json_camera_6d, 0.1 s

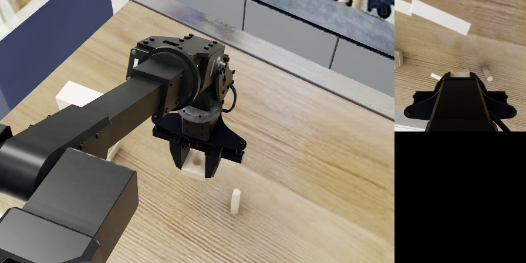R 0 32 604, -1 59 81, 94 29 -20, 27. Camera 584, 0 -58 -81
{"arm": {"position": [0.000, 0.032, 0.604], "rotation": [0.349, -0.754, 0.557, 0.937, 0.289, -0.195], "gripper": 0.027}}

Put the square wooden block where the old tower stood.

{"arm": {"position": [-0.030, 0.014, 0.628], "rotation": [0.322, -0.767, 0.555, 0.947, 0.269, -0.178], "gripper": 0.017}}
